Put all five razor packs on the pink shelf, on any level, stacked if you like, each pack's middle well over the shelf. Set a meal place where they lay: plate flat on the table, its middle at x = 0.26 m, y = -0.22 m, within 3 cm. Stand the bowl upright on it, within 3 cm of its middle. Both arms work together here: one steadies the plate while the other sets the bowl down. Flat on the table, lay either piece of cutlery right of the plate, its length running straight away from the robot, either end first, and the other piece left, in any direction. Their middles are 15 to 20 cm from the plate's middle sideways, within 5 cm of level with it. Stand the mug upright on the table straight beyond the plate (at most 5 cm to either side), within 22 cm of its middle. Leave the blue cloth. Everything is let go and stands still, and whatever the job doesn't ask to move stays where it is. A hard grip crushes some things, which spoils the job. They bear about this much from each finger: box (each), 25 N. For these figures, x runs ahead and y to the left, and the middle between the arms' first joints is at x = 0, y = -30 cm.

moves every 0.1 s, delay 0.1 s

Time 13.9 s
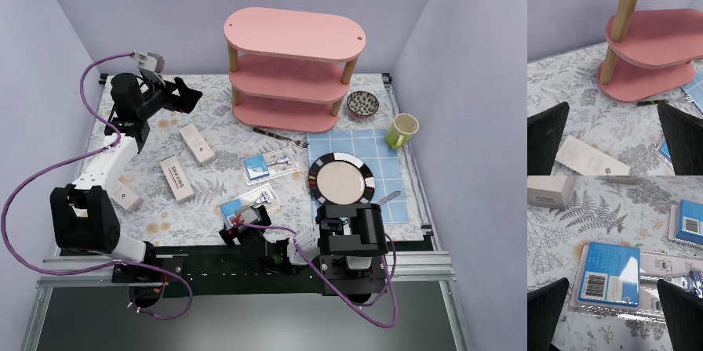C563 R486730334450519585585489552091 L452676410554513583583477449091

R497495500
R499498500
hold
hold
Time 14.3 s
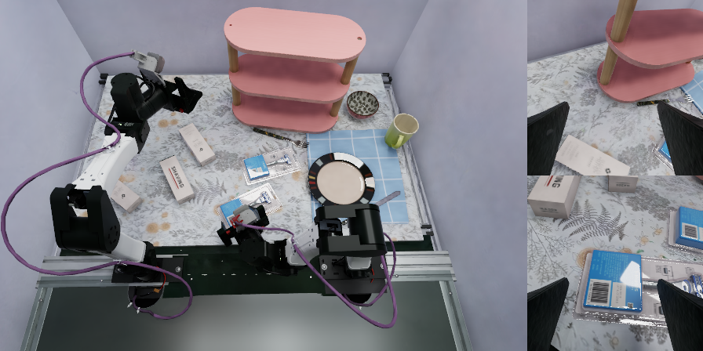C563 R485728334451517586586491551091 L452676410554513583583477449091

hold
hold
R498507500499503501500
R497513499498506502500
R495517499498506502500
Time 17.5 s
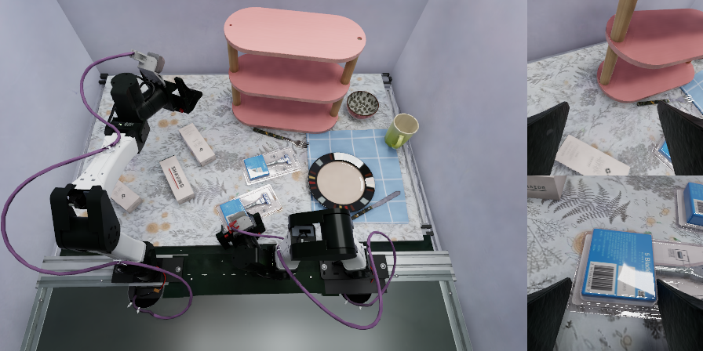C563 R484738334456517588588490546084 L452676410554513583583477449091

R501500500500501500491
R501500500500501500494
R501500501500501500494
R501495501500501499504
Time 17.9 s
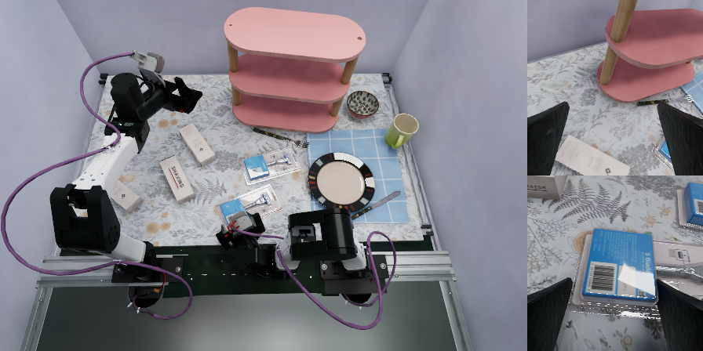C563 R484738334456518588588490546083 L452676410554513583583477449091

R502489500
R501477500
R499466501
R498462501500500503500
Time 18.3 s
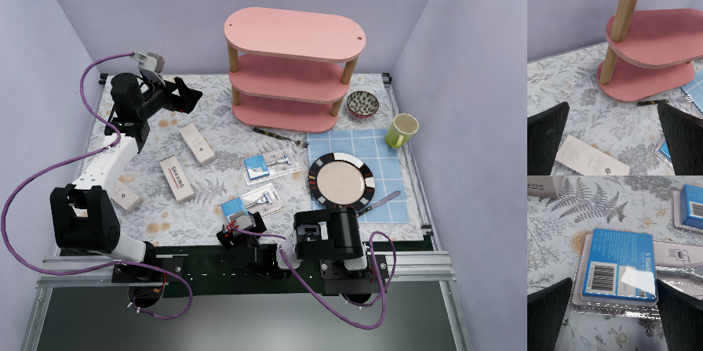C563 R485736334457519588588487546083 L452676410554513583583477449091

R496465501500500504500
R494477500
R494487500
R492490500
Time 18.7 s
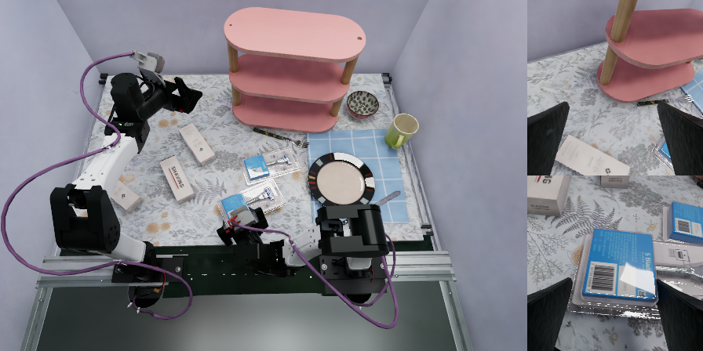C563 R486728334456519588588487546083 L452676410554513583583477449091

R491489500500500504500
R490488500500500505500
R489487500500500506500
R490487500500501506500
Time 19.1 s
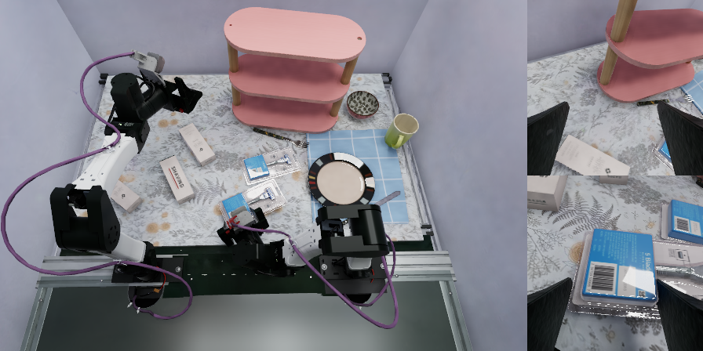C563 R486729334457520588587486546083 L452676410554513583583477449091

R492490500500500505500
R496493500500501503500
R499496501
R499497500
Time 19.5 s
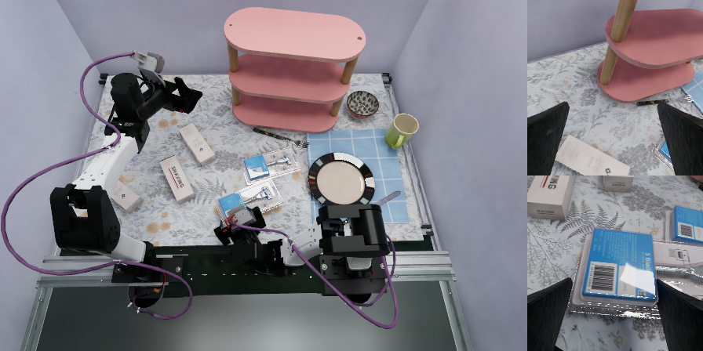C563 R484726334456518588588489546083 L452676410554513583583477449091

hold
hold
hold
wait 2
R502500501
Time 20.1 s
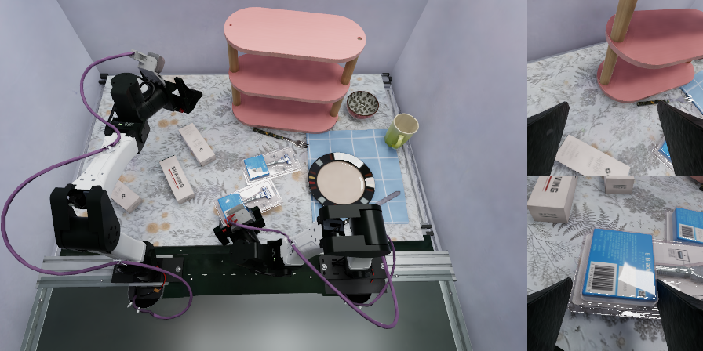C563 R483726334456518588588490546083 L452676410554513583583477449091

R502500501
hold
hold
hold
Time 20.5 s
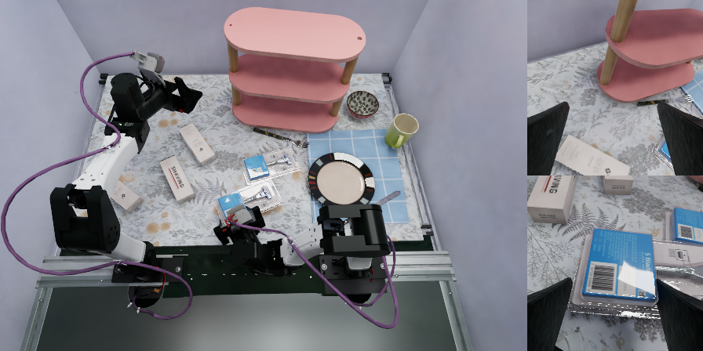C563 R484726334456518588588490546083 L452676410554513583583477449091

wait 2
R501495505501498497500
R501490511501496494500
R503477520501495494500
R505468528500494494500
R506456536500493496500
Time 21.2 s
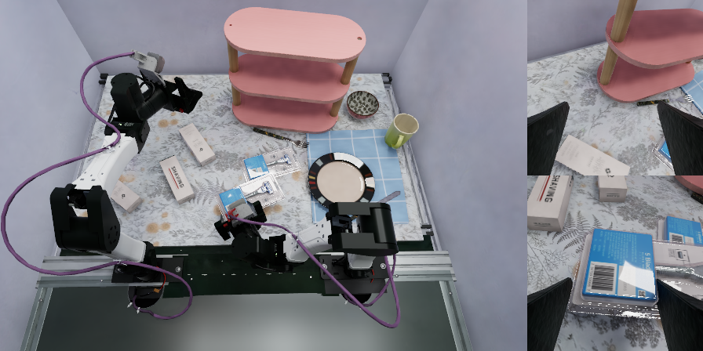C563 R485721338457518589588488545083 L452676410554513583583477449091

R505449540500492496500
R504446545500491496500
R504446547500490495500
R504450549500489494500
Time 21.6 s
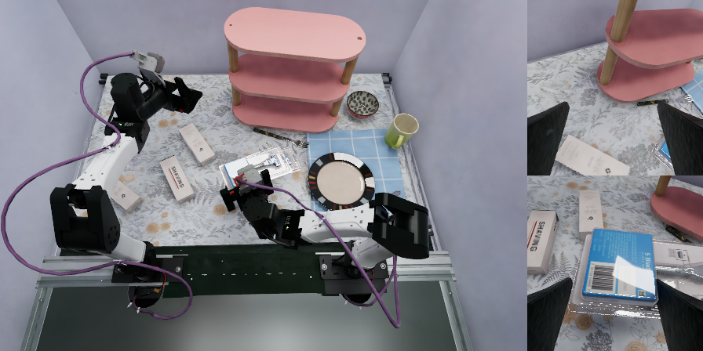C563 R489701353458515589590492543083 L452676410554513583583477449091

R504453550501489494500
R503459554501488494500
R503463558501488495500
R503473560501488495500
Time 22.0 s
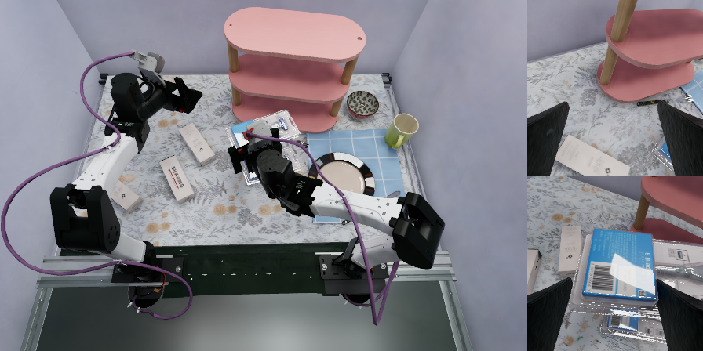C563 R495682373458513590590492543083 L452676410554513583583477449091

R501483562501488496500
R498500562501488495500
R498508563502488496500
R496512566503489497500
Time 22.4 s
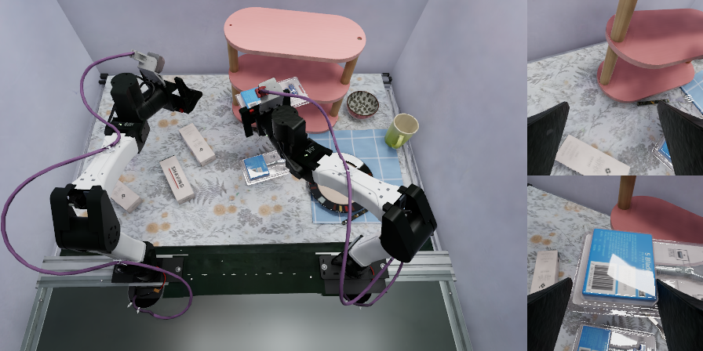C563 R502675395458513590590490543083 L452676410554513583583477449091

R494510569504490499500
R483503564506491501500
R475499557507491502500
R470496543508491502500
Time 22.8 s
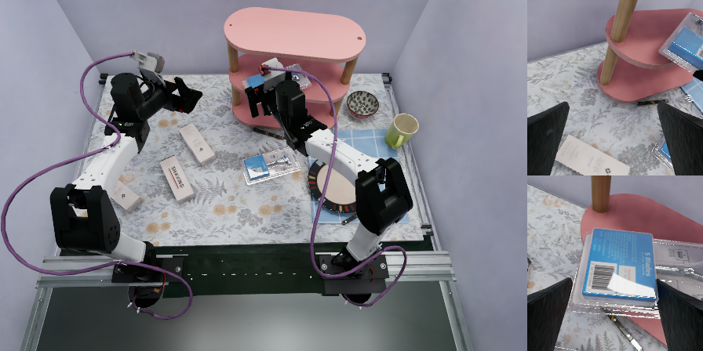C563 R504682416459518589589488544083 L452676410554513583583477449091

R471494535508492503500
R479503523506493502500
R485511515505494502500
R490515509504494501500
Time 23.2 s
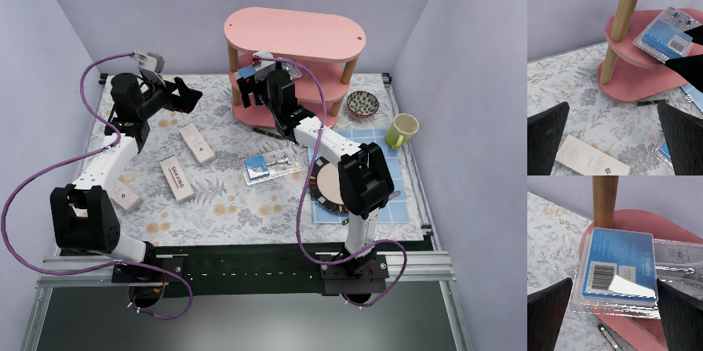C563 R498685425456517588588488546083 L452676410554513583583477449091

R492515507504495501500
R494514505503496501500
R496515503501497500500
R497516503499498500500
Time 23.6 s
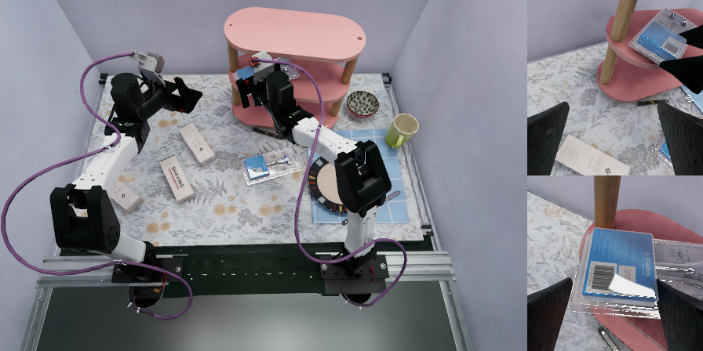C563 R497686426455516588588489547083 L452676410554513583583477449091

R497516502498499500500
R497516502
R497516502
R496515502
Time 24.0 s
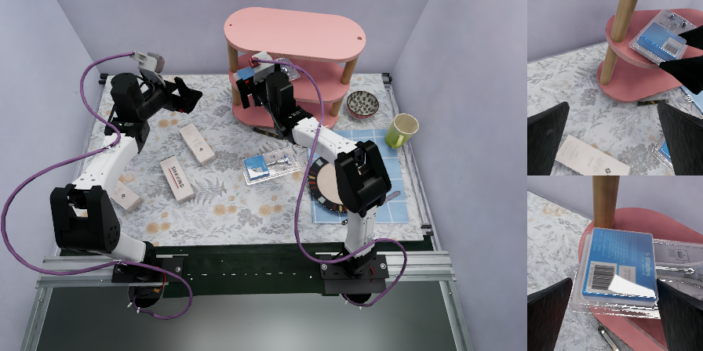C563 R497687426456516588588489546083 L452676410554513583583477449091

R495514502
R496513502
R496509501
R497503501
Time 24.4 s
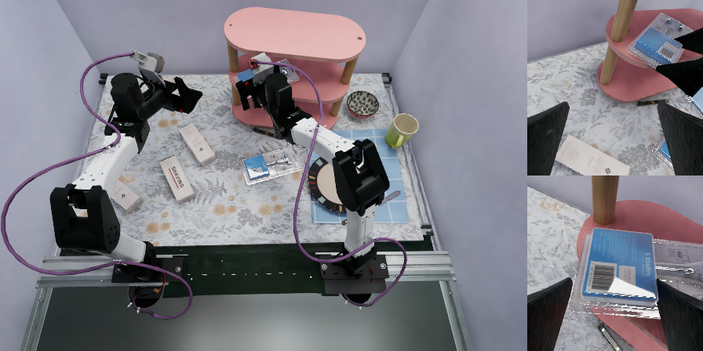C563 R497690426456518588588489546083 L452676410554513583583477449091

R498500500
hold
hold
hold
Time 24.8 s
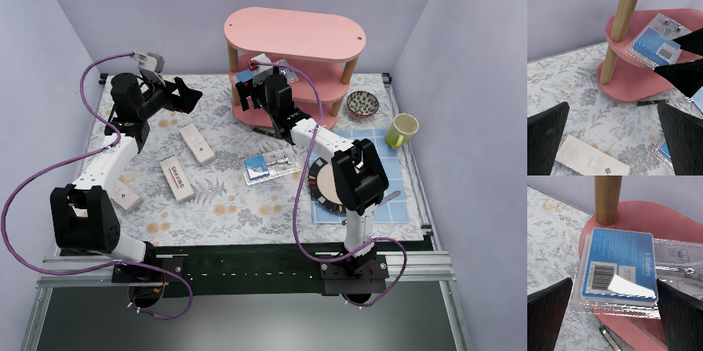C563 R496690426455517587587489547083 L452676410554513583583477449091

hold
hold
hold
R501500501501501500514 L491503493497497502500
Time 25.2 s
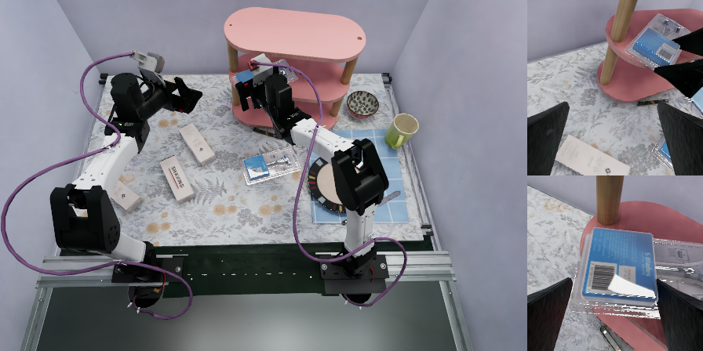C563 R496690426454517587587489548083 L452676410554513583583477449091

R501499500501500500509 L483506487494494505500
R501499500500501500507 L473499475493491506500
R501502500 L464488466494489508500
R502494499 L463480465496489507500
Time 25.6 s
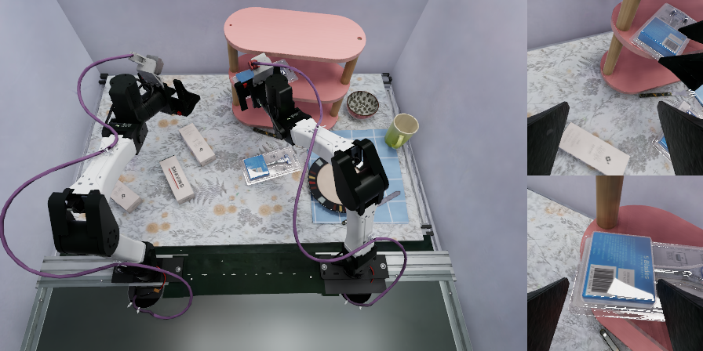C563 R496689427454515587587490548090 L449678407550520584586476454091

R502485499498500498500 L467480467497490507500
R504478499499500499500 L476488477496493505500
R505469499 L483493485497495504500
R509472492 L491494493498498502500
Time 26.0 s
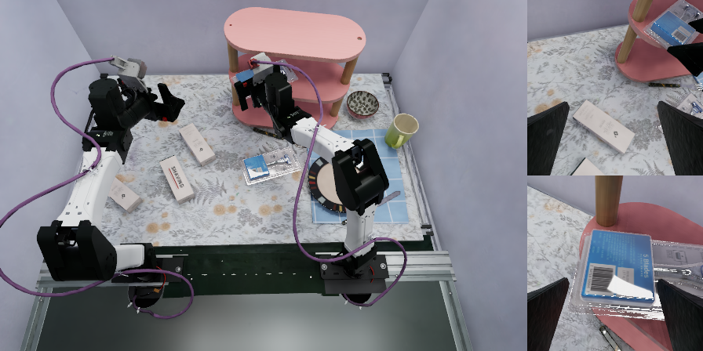C563 R496689427455518587587489548090 L440673398542525588591479463091

R511477484500500500500 L497493496500499501500
R515477473 L498489497
R518478465502500501500 L498487498
R515482463502500502495 L498486499503500500500
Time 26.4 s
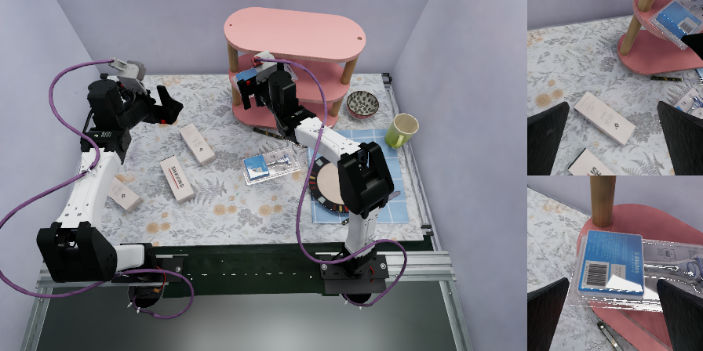C563 R500686424455518588588489547090 L439675397540528587591478465091

R509485465503500503495 L498486499503500500500
R497492468503500505500 L498486499503500500500
R490500469502501506500 L498486499503500500500
R480512462501500507500 L498486499504500500500
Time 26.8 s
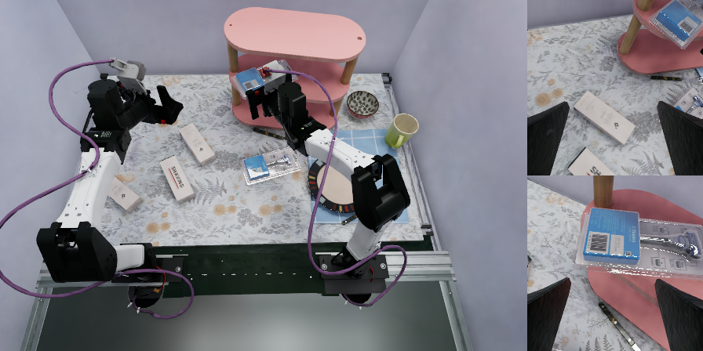C563 R504687414455518587588490547086 L439675397540528587591478465091

R476519457501500508500 L499489499503500500500
R470525458501500508500 L500493499
R464525462501501508500 L501495499
R452522473502501509500
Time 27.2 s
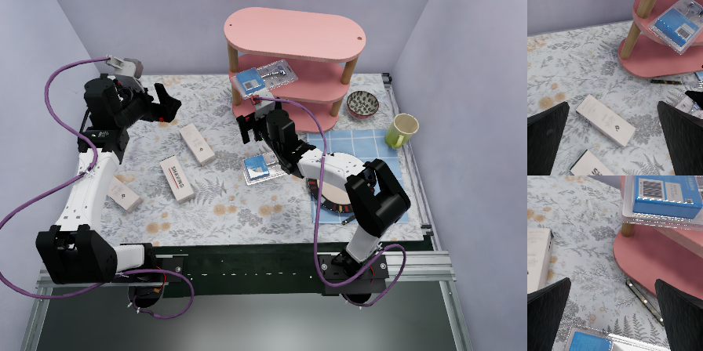C563 R496699400452521585586493551086 L439672397540526588591479465091

R443527482501501508500
R438540490499500506500
R435541495499500504500
R436525502502500506500
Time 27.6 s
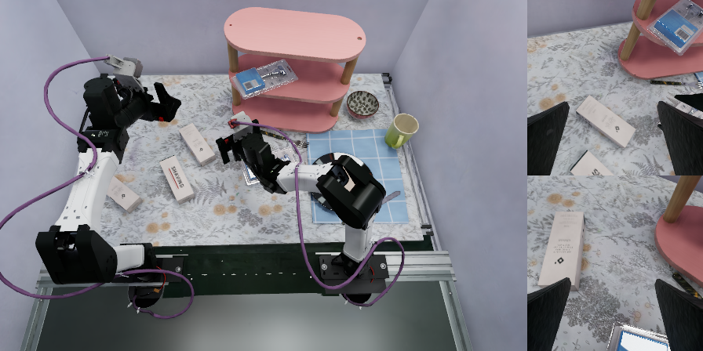C563 R478715392448523582584496554086 L439672397540526588591479465091

R438515505503500506500
R450506506503500506500
R459504506502500505500
R472500504502501504500
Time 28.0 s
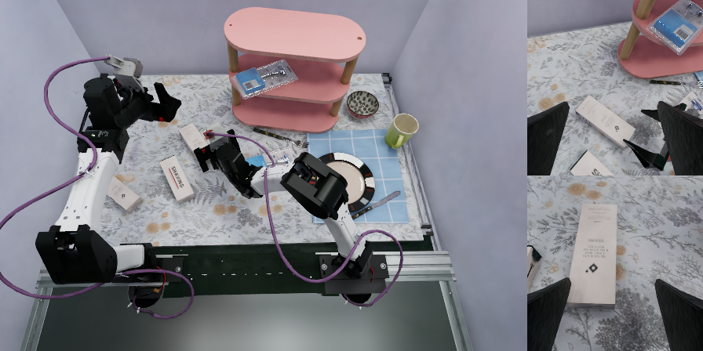C563 R461726393445522581582497557086 L439672397540526588591479464091

R479496503502502504500
R486493501501502503500
R490490500501501503500
R492489500501501503500
